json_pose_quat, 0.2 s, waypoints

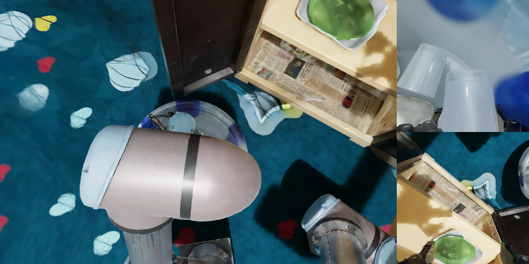R 376 -274 622, 47 3 -88, -2 100 3, 87. L 427 305 80, 3 23 -97, 83 53 15, 70. Camera 209 219 1101, 24 -4 -97, -14 -99 0
{"right": {"position": [0.376, -0.274, 0.622], "rotation": [0.243, -0.007, 0.970, 0.015], "gripper": 0.087}, "left": {"position": [0.427, 0.305, 0.080], "rotation": [0.041, -0.471, -0.875, -0.108], "gripper": 0.070}}

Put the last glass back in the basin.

{"right": {"gripper": 0.088}, "left": {"position": [0.427, 0.305, 0.045], "rotation": [0.040, -0.470, -0.875, -0.108], "gripper": 0.030}}
